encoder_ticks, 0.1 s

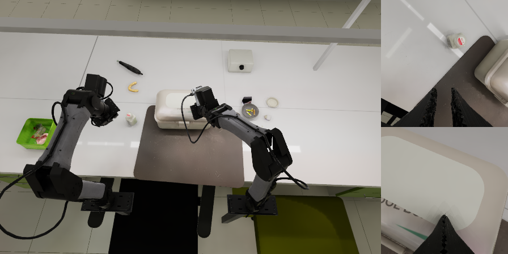R joints 33 101 72 -18 6 5, 411 -65 141, 63 27 -73, 42 -91 2, 0. L joints -4 80 80 -71 0 -47, 300 287 215, 32 -3 -95, 63 -74 24, 19. Camera -145 -26 971, 47 -1 -88, 2 -100 2
2427,3196,2866,1845,2116,2104,0,1998,2961,2958,1245,2053,1516,19

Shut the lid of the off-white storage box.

2444,3151,2823,1871,2136,2134,0,1998,2961,2958,1245,2053,1516,19
